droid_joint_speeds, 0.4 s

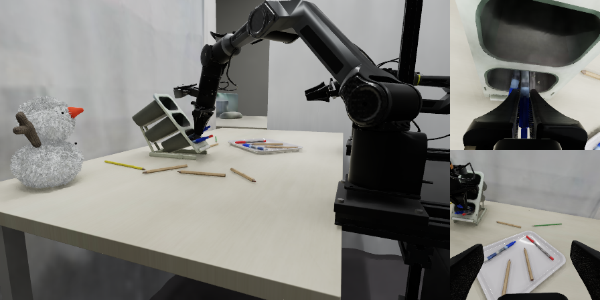R joints 5 -1 1 0 18 -10, 178 -275 197, 97 13 -22, 16 -98 15, 100. L joints -33 140 -121 4 60 -48, 467 9 87, 29 -8 -95, 23 -96 15, 11. Camera 43 771 181, 40 -90 -18, -91 -40 0

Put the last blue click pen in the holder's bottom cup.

[0.00, 0.00, 0.00, 0.00, 0.00, 0.00, 0.00, 0.00, 0.00, -0.01, -0.01, 0.01, -0.04, 0.76]
